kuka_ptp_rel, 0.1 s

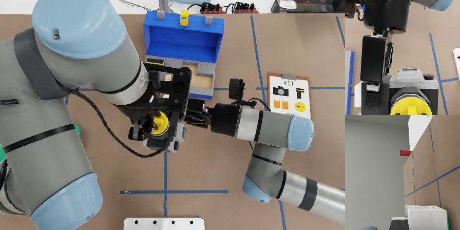R joints 28 -66 95 1 96 104, 403 -19 281, 28 93 -22, -1 -23 -97, 61. L joints -32 -146 -119 -57 -115 28, 349 17 348, -1 -18 -98, -98 17 -2, 30. Camera 186 -24 821, 35 0 -94, 0 -100 0

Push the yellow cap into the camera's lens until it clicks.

R: PTP_REL {A1 0.99, A2 -0.22, A3 0.76, A4 -2.94, A5 1.48, A6 2.63}
R: GRIP(20.7)
L: PTP_REL {A1 -1.36, A2 0.96, A3 -1.48, A4 1.59, A5 -0.90, A6 0.13}
L: GRIP(30.0)
